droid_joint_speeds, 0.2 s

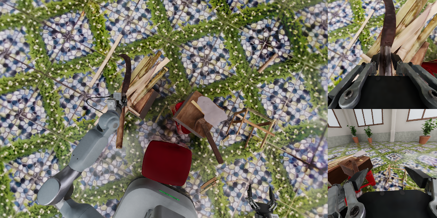R joints -100 61 70 135 41 -33 -24, 419 -316 542, 92 29 -28, 30 -95 0, 101. L joints 44 -15 1 -88 -106 35 -37, 529 581 333, 51 24 -82, 41 -91 -1, 32. Camera 509 282 1317, 6 2 -100, 44 -90 1

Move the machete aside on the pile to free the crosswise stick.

[0.00, 0.00, 0.00, 0.00, 0.00, 0.00, 0.00, 0.00, 0.00, 0.00, 0.00, 0.00, 0.00, -0.01, 0.00, 1.00]
